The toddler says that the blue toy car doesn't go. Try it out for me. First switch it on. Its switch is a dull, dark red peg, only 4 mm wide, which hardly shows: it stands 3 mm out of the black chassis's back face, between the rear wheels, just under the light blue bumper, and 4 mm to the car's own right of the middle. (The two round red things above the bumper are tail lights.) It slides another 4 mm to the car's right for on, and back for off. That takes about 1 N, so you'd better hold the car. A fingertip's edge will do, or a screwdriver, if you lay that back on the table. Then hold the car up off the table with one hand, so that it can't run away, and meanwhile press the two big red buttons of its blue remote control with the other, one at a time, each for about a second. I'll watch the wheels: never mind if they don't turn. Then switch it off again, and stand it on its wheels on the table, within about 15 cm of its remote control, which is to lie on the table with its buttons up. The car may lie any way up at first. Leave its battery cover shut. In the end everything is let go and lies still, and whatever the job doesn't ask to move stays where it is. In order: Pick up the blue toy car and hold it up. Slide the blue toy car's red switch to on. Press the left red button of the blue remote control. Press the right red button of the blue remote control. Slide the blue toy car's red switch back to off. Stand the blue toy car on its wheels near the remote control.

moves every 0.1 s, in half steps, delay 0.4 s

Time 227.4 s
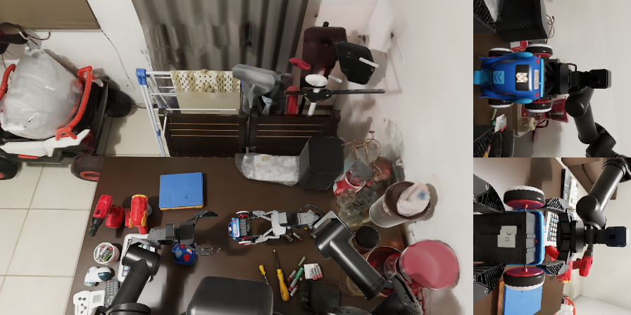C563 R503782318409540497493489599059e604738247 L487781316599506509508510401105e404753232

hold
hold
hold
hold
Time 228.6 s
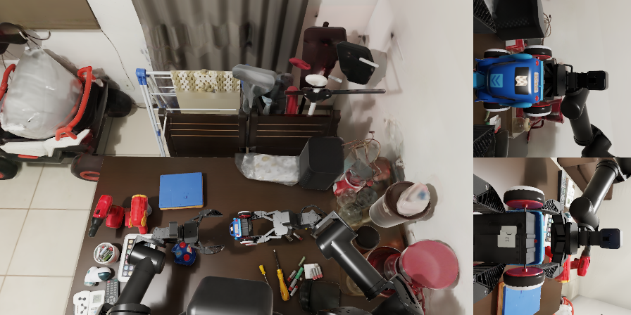C563 R504782318408539497493491599059e605738247 L492781317600502508508508401104e408755234

L524500501
L518500501
L516500501
L516500503
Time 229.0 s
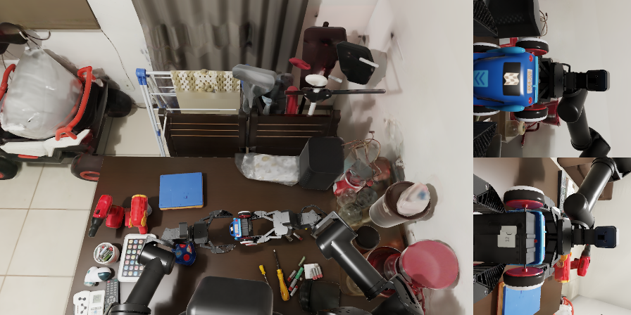C563 R504782318408539497493491599059e605738247 L500781318600500509509508401100e412757235

L516500503
L510500501
L508502500
L510502501
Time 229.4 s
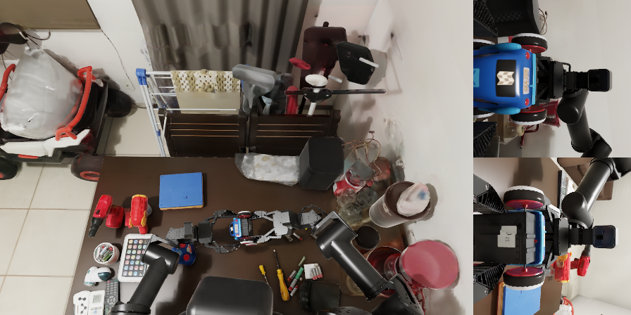C563 R504782318408539497493491599059e605738247 L504781318600500509509508401100e414758235

L508500502500500500460
L504500502500500500460
L500502500500500500460
L500502500500500500460
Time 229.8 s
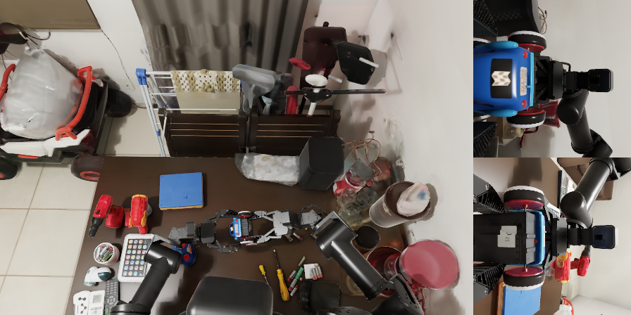C563 R504782318408539497493491599059e605738247 L506781318600500509509508401100e415758236

L500502500500500500460
L500502500500500500460
L500502500500500500460
hold
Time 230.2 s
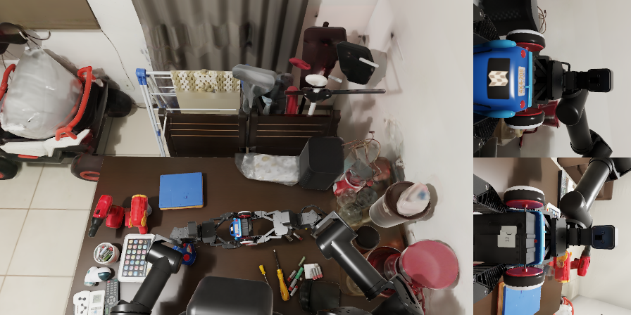C563 R504782318408539497493491599059e605738247 L507781318600500509509508401076e416758236

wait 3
R500500500498500500521
R500500500498500500521
R500500500500500500519
R500502500500500498510 L500496502
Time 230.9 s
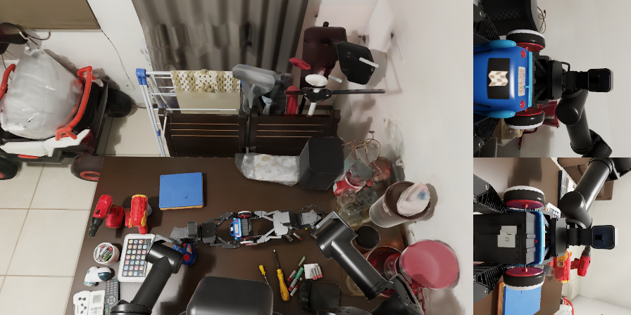C563 R504782318408539497493491599059e605738247 L507781318600500509509508401076e416758236

hold
hold
hold
hold
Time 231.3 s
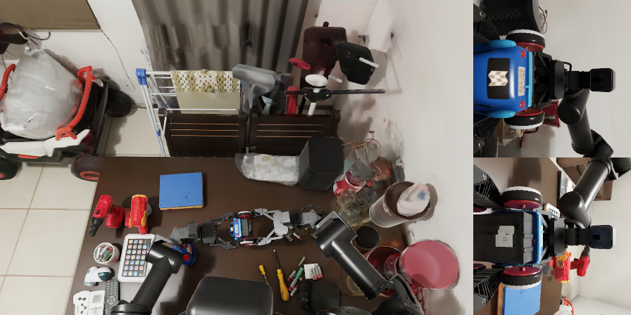C563 R504782318408539496493492599078e605738247 L507782318600500509509508401076e416758236

R522492501
R540484502
R546482504
R526492501
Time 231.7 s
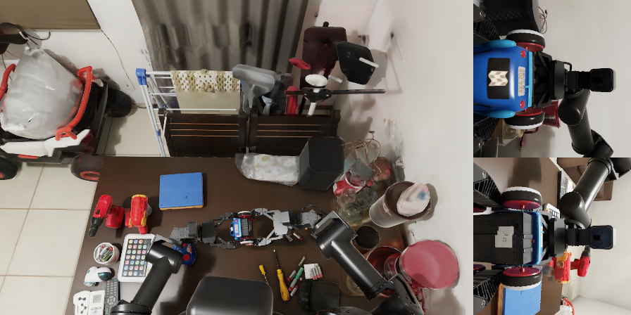C563 R504782318408539496493492599079e605737247 L507782318600500509509508401076e416758236

R520494499
R522492499
R524492501
R520494501
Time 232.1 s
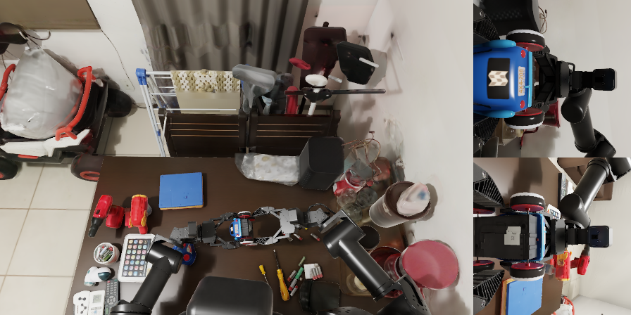C563 R510779318408539497493491599079e608735246 L507782318600500509509508401076e416758236

R516496499
R516496501
R514498499
R514498499
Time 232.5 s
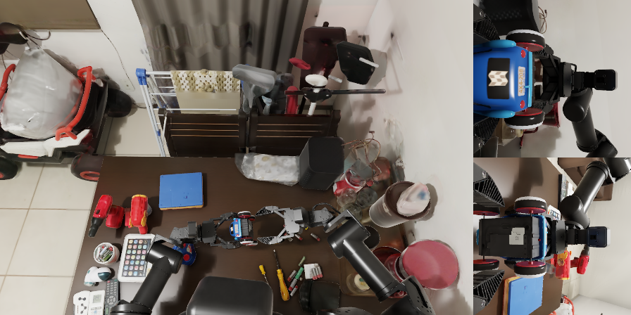C563 R514777318408539497493491599080e610733245 L507782318600500509509508401076e416758236

R514496499
R510498501
R506500500
hold
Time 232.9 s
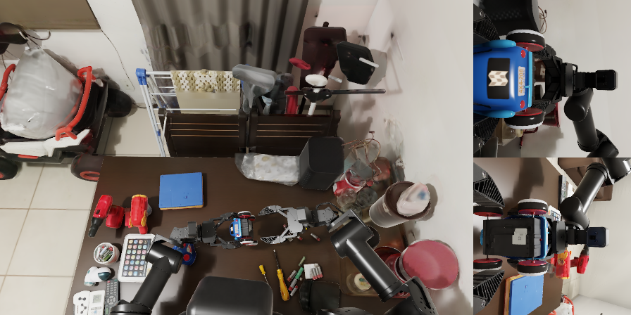C563 R516776318408539497493491599080e611732245 L507781318600500509509508401076e416758236

hold
hold
hold
L492508492509506512490
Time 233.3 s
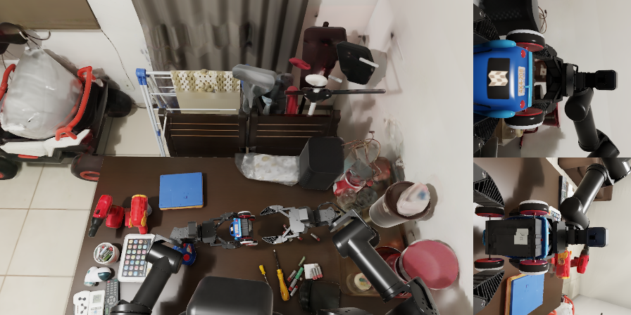C563 R517776318408539497493491599080e611731245 L507781318600500509509508401076e416758236

L483514485517514523490
L477518481522518529490
L481518481522518529490
L481520481522518529490
L479520481522520529490
L479520483522520529490
L479518483522518529490
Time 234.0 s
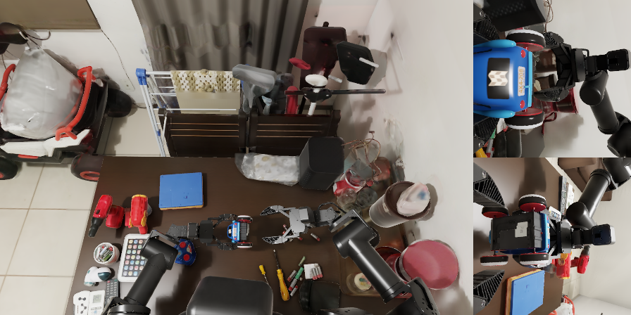C563 R518776318408539497493492599080e611731245 L503784315599515500497520402076e411756238

L479518481522518529490
L479520481522518529490
L479520483522518529490
L477520481522518529490
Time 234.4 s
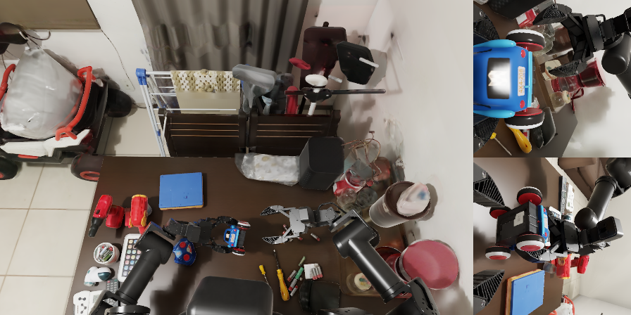C563 R518776318408539497493492599080e611731245 L499788311592538491477534409076e404753242

L477518481521518527490
L479518483521518527490
L479520483522518529490
L479518483522518529490
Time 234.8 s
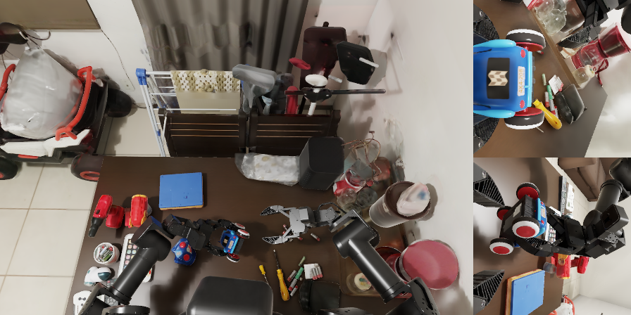C563 R518776318408539497493492599080e611731245 L495792308582555487460540418076e400750244

L479518481522518529490
L477518483522518529490
L479518481519518527490
L479518483521518527490
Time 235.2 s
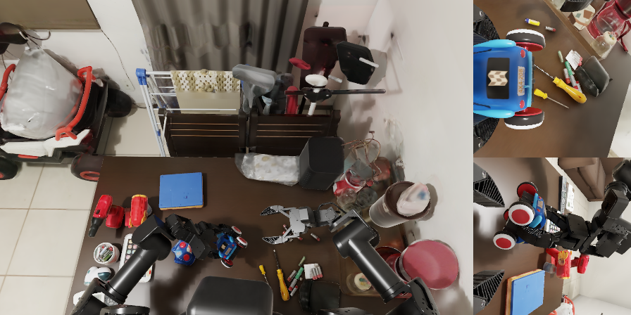C563 R518776318408539497493492599080e611731245 L490796305568573488442542431076e397747245

L477518483522518529490
L477518481520518529490
L479518481521518527490
L479518481521518527490
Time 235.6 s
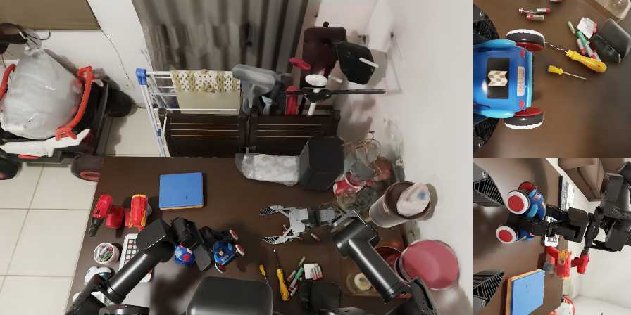C563 R518776318408539497493492599080e611731245 L486799302550586492425538446076e395746246

L479518479520518529490
L481518479520518529490
L483516481521520527490
L481516481521520527490
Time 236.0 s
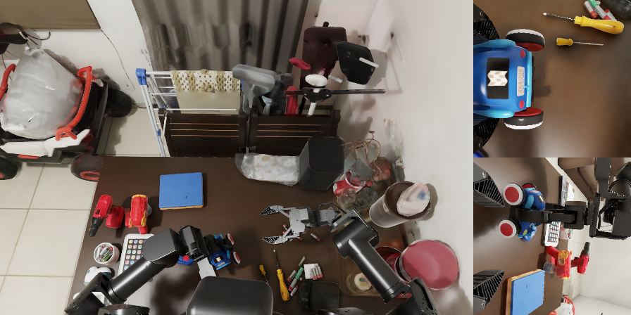C563 R518776318408539497493492599080e611731245 L481803299531595502412529462076e394745246

L479526481519518527490
L481534479519518527490e502502498
L489546483511512517490e502502498
L493550488504506508490
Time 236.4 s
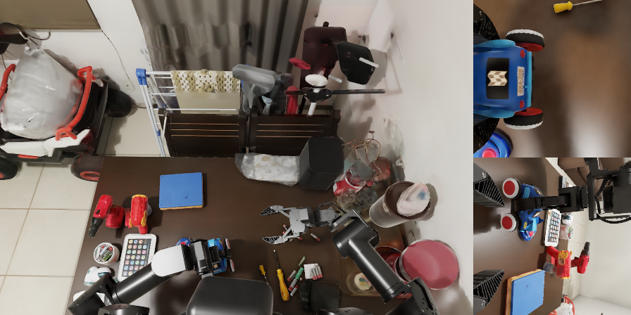C563 R518776318408539497493492599080e611731245 L476806296509598516403512479076e395746245

L492546498
L494538494500500504490
L494530496
L496520496500500504490
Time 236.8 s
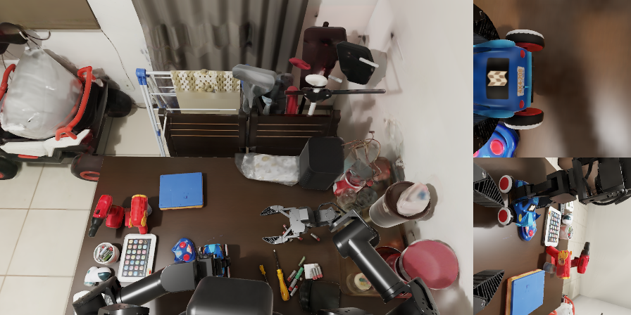C563 R518776318408539497493492599080e611731245 L474813293500597525401503488076e396747245

L496516498
L498518498
L496520500
L496516498
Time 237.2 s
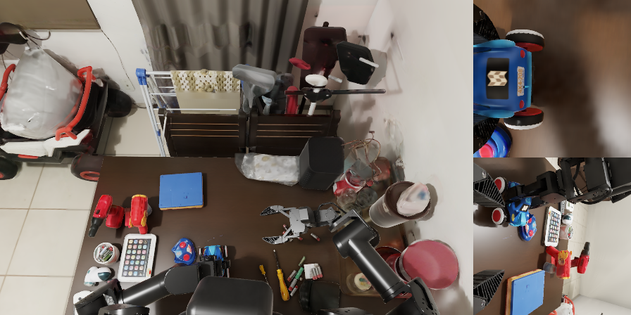C563 R518776318408539497493492599080e611731245 L473819293498597526401501489076e396748244

L496516498
L498518498
L498512498
L496506500
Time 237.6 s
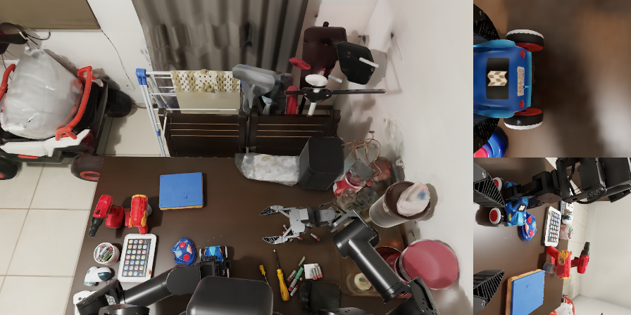C563 R518776318408539497493492599080e611731245 L473822293497597526401500489076e397748244

L496504500
L496504500
L496504500
L496504500
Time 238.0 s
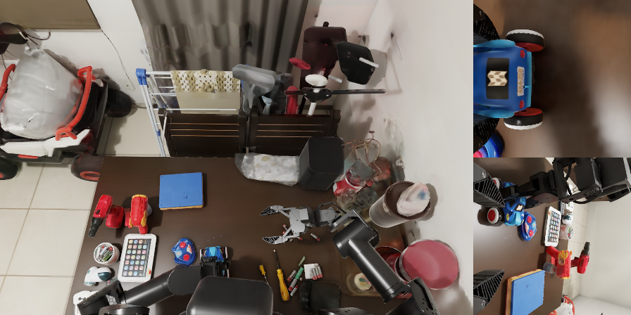C563 R518776318408539497493492599080e611731245 L473824293497597526401500489076e398749243

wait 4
L500500498500500500523
L500500498500500500523
L500500500500500500521
L500500500500500500511
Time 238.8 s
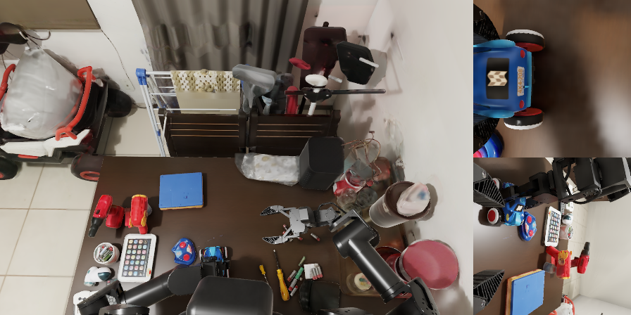C563 R518776318408539497493492599080e611731245 L473824293497597526401500489076e398749243

hold
hold
hold
hold
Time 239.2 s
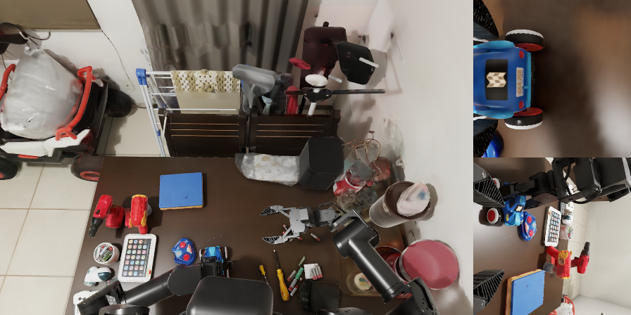C563 R518776318408539497493492599080e611731245 L473824293497597526401500489097e398749243

L501458490
L501416480
L507396478502502496507
L507396480502500498507
L505438488500500498506
L508478500
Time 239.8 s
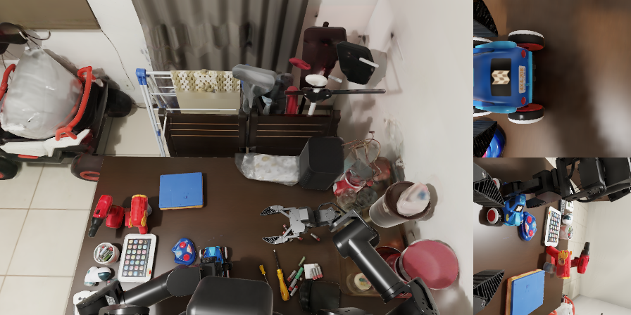C563 R518776318408539497493492599080e611731245 L473819291496597525401499489098e397748243

L500496504
L500498502
hold
hold
